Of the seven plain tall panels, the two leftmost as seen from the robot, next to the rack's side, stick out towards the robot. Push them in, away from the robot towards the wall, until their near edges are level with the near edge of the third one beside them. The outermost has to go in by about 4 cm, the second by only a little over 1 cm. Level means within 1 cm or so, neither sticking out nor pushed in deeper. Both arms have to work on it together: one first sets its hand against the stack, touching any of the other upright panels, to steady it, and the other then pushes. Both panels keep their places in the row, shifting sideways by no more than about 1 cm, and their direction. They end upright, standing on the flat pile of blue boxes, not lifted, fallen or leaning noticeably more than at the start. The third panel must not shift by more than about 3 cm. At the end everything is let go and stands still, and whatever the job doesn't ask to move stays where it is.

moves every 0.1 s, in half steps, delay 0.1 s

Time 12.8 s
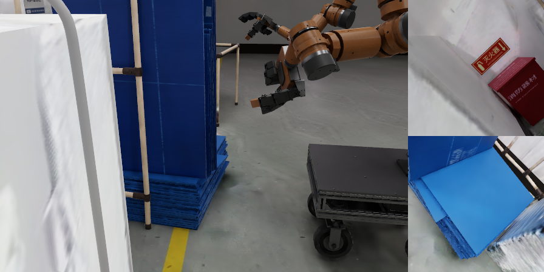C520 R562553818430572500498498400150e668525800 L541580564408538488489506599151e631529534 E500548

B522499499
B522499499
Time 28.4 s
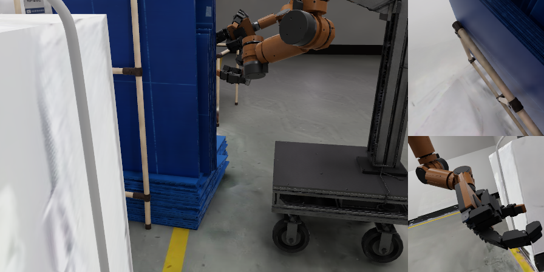C520 R529547735477508403548414481150e621521820 L520576670403500523523489597100e586527557 E500548

R506502513 L509500482500500500540
R503500506 L505500493500500498524
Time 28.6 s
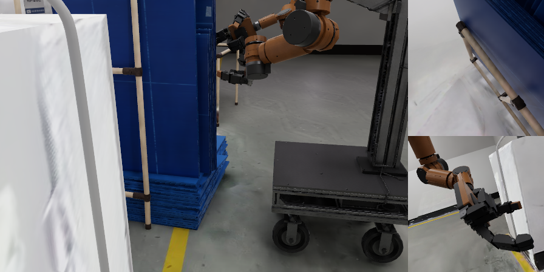C520 R530547737477509403548414481150e623520822 L521576667403500523523489597134e588527554 E500548

L502502498500500500507
hold
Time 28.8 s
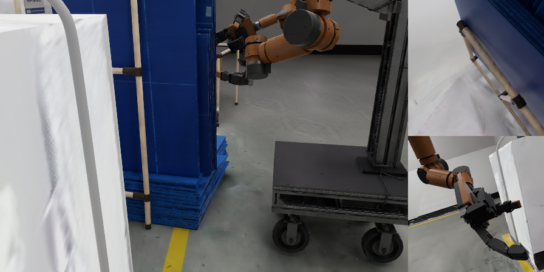C520 R531547738477508403548414481150e623520822 L521576667403500523523489597150e588527553 E500548

hold
hold
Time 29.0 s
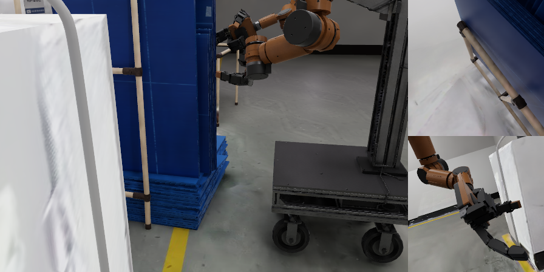C520 R531547738477508403548414481150e623520822 L521576667403500523523489597150e588527553 E500548

hold
hold
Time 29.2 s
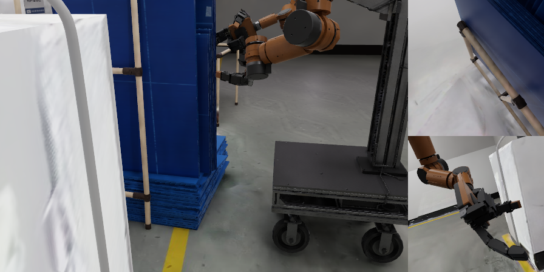C520 R531547738477508403548414481150e623520822 L521576667403500523523489597150e588527553 E500548

hold
hold
